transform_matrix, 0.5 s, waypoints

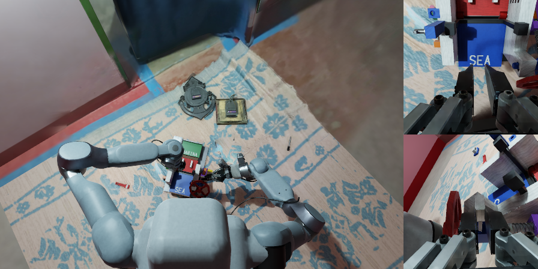R 305 -27 192, -13 93 -33, 70 -15 -70, 10. L 340 103 252, -3 1 -100, -23 -97 0, 13. Camera 48 -24 1555, 35 0 -94, 0 -100 0
right matrix: 0.701 0.701 -0.130 0.305 0.322 -0.150 0.935 -0.027 0.636 -0.697 -0.331 0.192; gripper: 0.010
left matrix: 0.974 -0.226 -0.034 0.340 -0.226 -0.974 0.007 0.103 -0.034 0.000 -0.999 0.252; gripper: 0.013

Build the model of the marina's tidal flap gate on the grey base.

right matrix: 0.701 0.701 -0.133 0.297 0.325 -0.148 0.934 -0.025 0.635 -0.698 -0.331 0.184; gripper: 0.000
left matrix: 0.972 -0.234 -0.024 0.340 -0.234 -0.972 0.008 0.103 -0.026 -0.002 -1.000 0.251
